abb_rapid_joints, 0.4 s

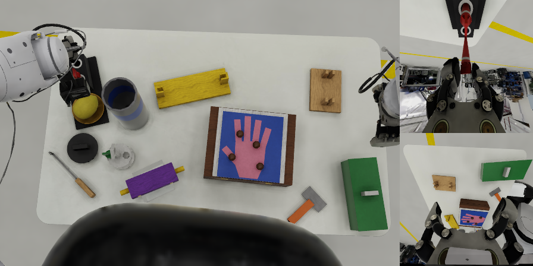R joints 29 -29 -41 -94 145 57 -51, 415 -400 242, 2 -14 -99, -99 -10 0, 123. L joints -24 -63 74 -77 102 -18 0, 554 375 169, 46 16 -87, -33 94 0, 26. Camera 170 -9 1092, 20 2 -98, 8 -100 0
T_ROB_R: MoveAbsJ [28.7,-29.4,-40.5,-94.1,144.6,56.8,-51.2], vmax, fine, tool0;
T_ROB_R: g_MoveTo 122.6;
T_ROB_L: MoveAbsJ [-23.7,-63.4,73.6,-77.2,102.5,-18.1,0.0], vmax, fine, tool0;
T_ROB_L: g_MoveTo 26.0;

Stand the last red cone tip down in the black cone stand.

T_ROB_L: MoveAbsJ [-21.2,-64.0,73.5,-74.4,103.3,-16.5,0.4], vmax, fine, tool0;
T_ROB_L: g_MoveTo 22.8;
